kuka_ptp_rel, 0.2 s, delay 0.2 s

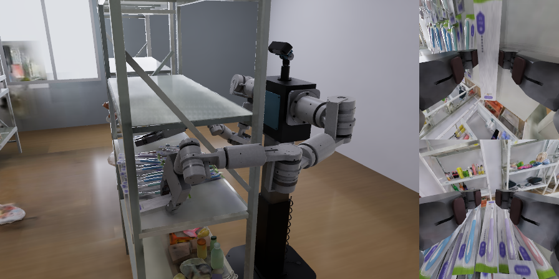R joints 107 -91 53 108 -38 -65 -128, 715 -345 111, 96 -8 -27, -13 -97 -19, 44. L joints 4 68 -8 -29 60 -83 -12, 666 201 29, 6 -62 -78, -8 78 -62, 53. Camera 892 1350 733, -32 -88 -34, -94 34 0

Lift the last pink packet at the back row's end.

R: PTP_REL {A1 -0.07, A2 -1.74, A3 1.19, A4 -0.20, A5 -1.26, A6 -2.54, A7 -3.86}
R: GRIP(43.5)
L: PTP_REL {A1 1.36, A2 -2.74, A3 -2.49, A4 -3.15, A5 -0.98, A6 1.46, A7 -0.88}
L: GRIP(62.9)
